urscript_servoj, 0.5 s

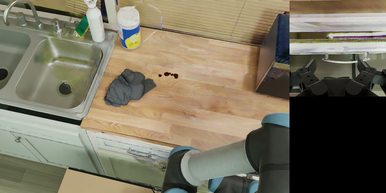R joints -271 -62 158 -186 -70 -92, 212 -258 -67, 34 0 -94, 0 -100 0, 85. Camera -162 64 1173, 49 11 -87, 23 -97 0
servoj([-4.7382, -1.0842, 2.7658, -3.2437, -1.2216, -1.5980])
rq_move(0)

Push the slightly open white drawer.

servoj([-4.6585, -1.0057, 2.7319, -3.3175, -1.2221, -1.5141])
